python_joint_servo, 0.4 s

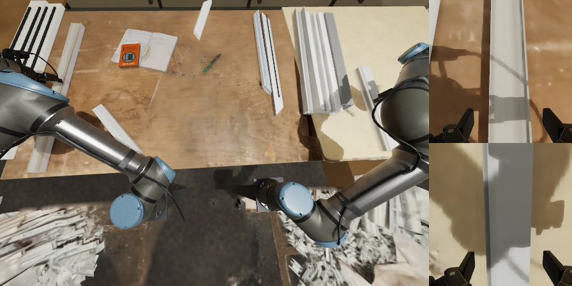R joints -138 -146 -42 -83 90 -44, 461 -1014 57, 1 0 -100, -8 -100 0, 87. L joints -37 -145 -55 -55 72 50, 700 875 35, 41 0 -91, 0 -100 0, 88. Camera 70 6 737, 28 -5 -96, -7 -100 3
right.servo_j([-2.406, -2.542, -0.739, -1.453, 1.567, -0.761])
right.gripper.move(0.087)
left.servo_j([-0.647, -2.525, -0.959, -0.967, 1.262, 0.874])
left.gripper.move(0.088)

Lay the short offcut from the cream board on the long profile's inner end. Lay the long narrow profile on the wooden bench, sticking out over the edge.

right.servo_j([-2.401, -2.568, -0.787, -1.387, 1.561, -0.757])
right.gripper.move(0.084)
left.servo_j([-0.649, -2.564, -0.984, -0.905, 1.267, 0.867])
left.gripper.move(0.083)
